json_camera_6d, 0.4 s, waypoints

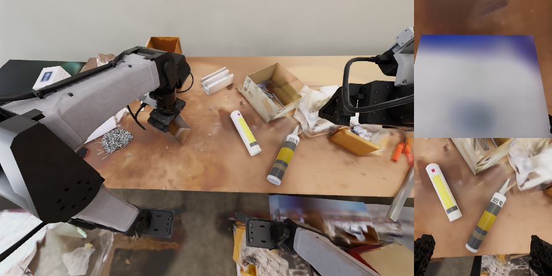R 298 -51 285, 5 -2 100, 99 10 -5, 94. L -144 -65 505, -21 34 92, 44 -81 39, 83. Camera 551, -3 -43 -90
{"right": {"position": [0.298, -0.051, 0.285], "rotation": [0.094, -0.995, -0.025, 0.994, 0.096, -0.049], "gripper": 0.094}, "left": {"position": [-0.144, -0.065, 0.505], "rotation": [-0.874, -0.485, -0.020, 0.439, -0.808, 0.394], "gripper": 0.083}}

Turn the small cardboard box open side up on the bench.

{"right": {"position": [0.301, -0.047, 0.297], "rotation": [0.126, -0.992, 0.004, 0.990, 0.126, -0.058], "gripper": 0.080}, "left": {"position": [-0.129, -0.062, 0.492], "rotation": [-0.875, -0.324, 0.361, 0.454, -0.809, 0.375], "gripper": 0.080}}
